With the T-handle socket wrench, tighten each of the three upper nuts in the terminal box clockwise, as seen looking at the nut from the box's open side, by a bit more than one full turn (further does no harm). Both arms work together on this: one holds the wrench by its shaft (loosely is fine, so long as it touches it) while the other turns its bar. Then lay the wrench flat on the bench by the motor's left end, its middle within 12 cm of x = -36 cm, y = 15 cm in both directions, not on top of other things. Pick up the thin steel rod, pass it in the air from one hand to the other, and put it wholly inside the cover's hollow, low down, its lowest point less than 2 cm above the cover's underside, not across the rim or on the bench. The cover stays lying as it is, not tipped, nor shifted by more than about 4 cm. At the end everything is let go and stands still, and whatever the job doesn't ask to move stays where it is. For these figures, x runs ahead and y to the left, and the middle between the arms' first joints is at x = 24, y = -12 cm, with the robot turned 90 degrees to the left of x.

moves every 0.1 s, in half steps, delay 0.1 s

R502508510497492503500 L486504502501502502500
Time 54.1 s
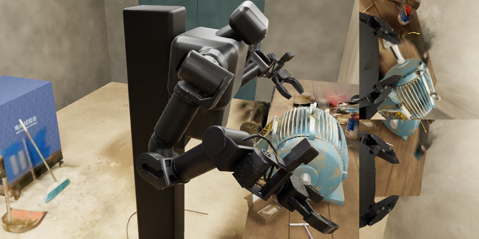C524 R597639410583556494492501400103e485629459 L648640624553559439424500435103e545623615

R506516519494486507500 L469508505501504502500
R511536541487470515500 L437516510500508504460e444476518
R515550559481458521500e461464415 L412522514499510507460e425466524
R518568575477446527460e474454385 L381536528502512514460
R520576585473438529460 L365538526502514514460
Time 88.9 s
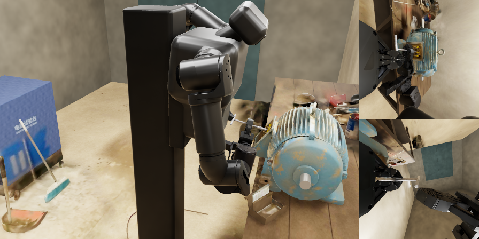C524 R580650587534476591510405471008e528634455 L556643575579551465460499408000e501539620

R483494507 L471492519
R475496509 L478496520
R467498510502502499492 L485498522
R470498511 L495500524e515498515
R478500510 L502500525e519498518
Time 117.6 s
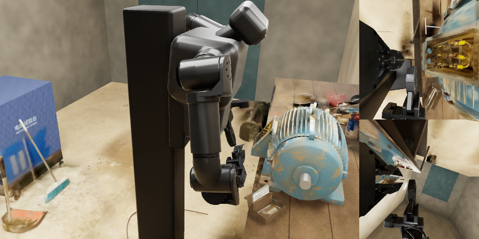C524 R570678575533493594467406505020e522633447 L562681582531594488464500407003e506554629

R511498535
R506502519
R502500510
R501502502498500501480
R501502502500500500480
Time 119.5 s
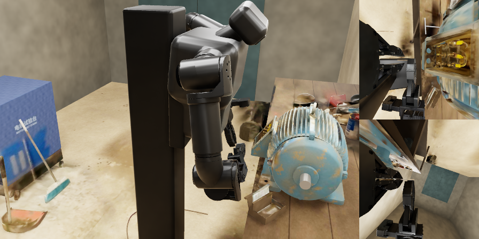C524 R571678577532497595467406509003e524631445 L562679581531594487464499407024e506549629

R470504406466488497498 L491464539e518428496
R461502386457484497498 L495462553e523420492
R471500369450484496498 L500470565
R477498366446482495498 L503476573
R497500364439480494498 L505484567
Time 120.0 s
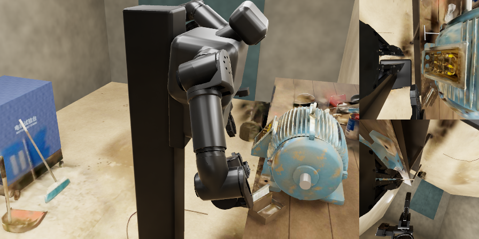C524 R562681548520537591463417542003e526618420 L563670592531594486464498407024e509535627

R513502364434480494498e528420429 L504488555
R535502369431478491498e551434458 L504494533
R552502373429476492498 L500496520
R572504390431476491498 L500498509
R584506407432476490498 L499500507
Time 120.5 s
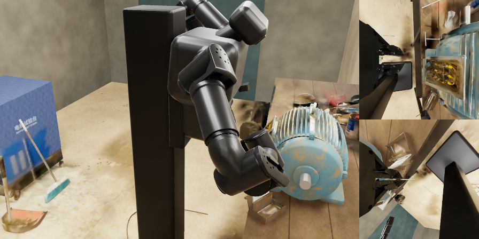C524 R568685513506585552449458575003e540602410 L563669599531594488464499407024e511530625

R589510429442480492498 L501500506e515496509
R592514447454484494498 L500500504e516494511
R572516464470490496498 L497500503
R554512479484494498498e538494532 L498500505
R527508486494496501498e516502517 L500500504
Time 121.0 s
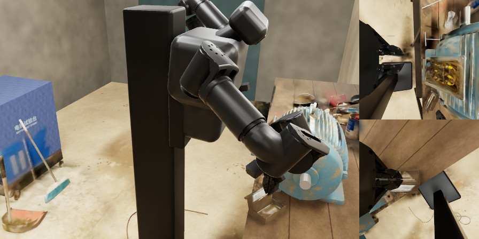C524 R586689500505598518438489578003e561597420 L563669599531594488464499407024e512529626

R517502499 L500500504
R505502502 L500500504
L500500504
L500500504
hold
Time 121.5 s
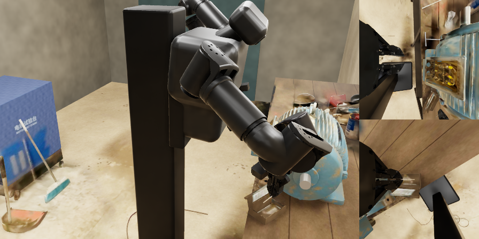C524 R588689499505598518438489578003e563597421 L563669599531594488464500407024e512529626

hold
hold
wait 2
R501510502
R500520504
R500542509499500503498
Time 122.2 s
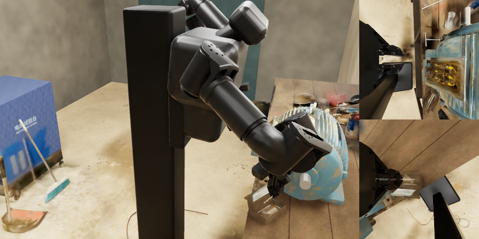C524 R589691500506598518438489578003e563599423 L563669600531594488464500407024e513529626

R499560513
R497564514
R495562513497500503498
R493552509
R495542509
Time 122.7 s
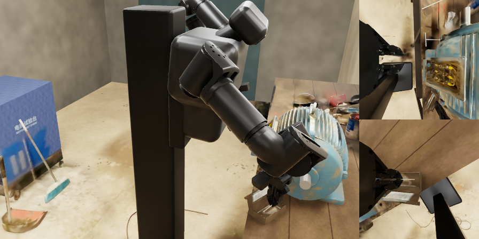C524 R590705503505598517438489578003e564603429 L563669600531594488464500407024e513529626

R495532504
R494522502
R494512502
R496508502
R496504500
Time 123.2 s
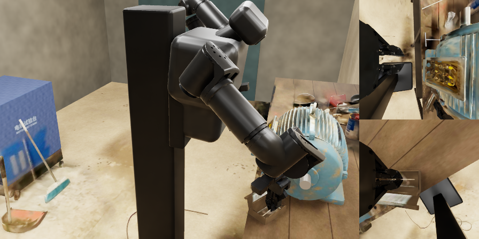C524 R590709504504598517438489578003e564606431 L563669600531594488464500407024e513529626

R496502500
R496502500
R496502500
R496502500
R496502500
R496502500
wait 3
R499500498500500500514
R499500498500500500509
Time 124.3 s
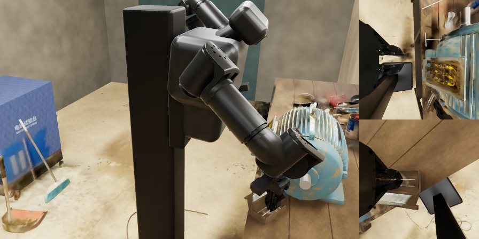C524 R589710504504598517438489578004e564606431 L563669600531594488464500407024e513529626

R501496497500500500506
R500492496
R500472491
R503452488
R506430484499502498515
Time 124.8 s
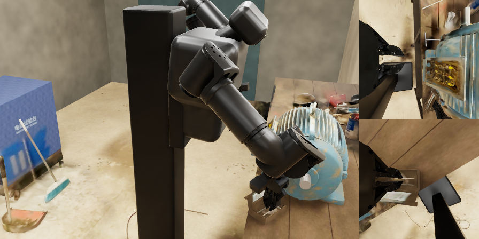C524 R588705503503598517438489578010e564604429 L563669600531594488464500407024e513529626

R506418480499502498515
R506426478501500497511
R507434475501500497505
R505458482
R509478490
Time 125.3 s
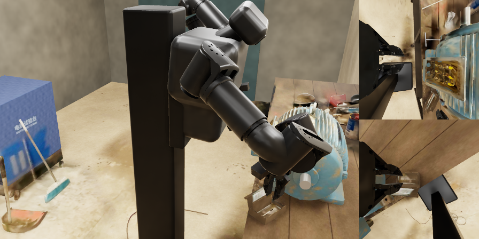C524 R587689499504598517438489578025e563598422 L563669600531594488464500407024e513529626

R502492495
R505496496
R506498498
R506498498
R506496498
R506496498
R504498498
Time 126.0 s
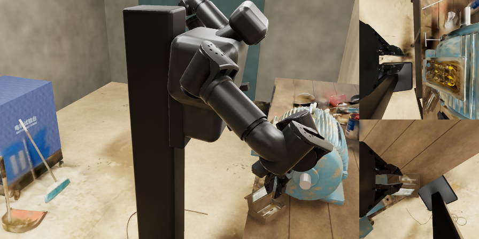C524 R587688498504598517438489578025e563597421 L563669600531594488464500407024e513529626

hold
hold
hold
hold
hold
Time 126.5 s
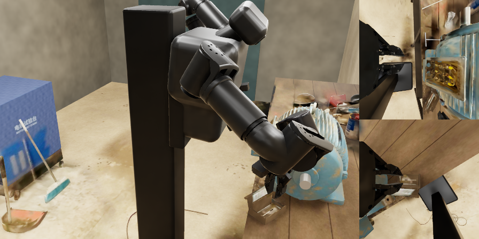C524 R588688498504598517438489578025e563597421 L563669600531594488464500407024e513529626

hold
hold
hold
hold
hold
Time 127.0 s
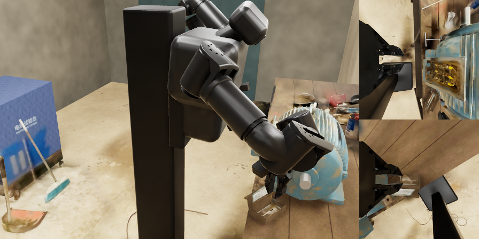C524 R588688498504598517438489578025e563596421 L563669600531594488464500407024e513529626

hold
hold
hold
hold
hold
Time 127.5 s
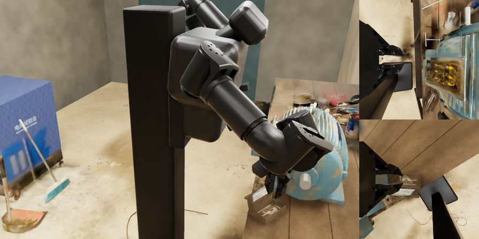C524 R588688498504598517438489578025e563596421 L563669600531594488464500407024e513529626

done
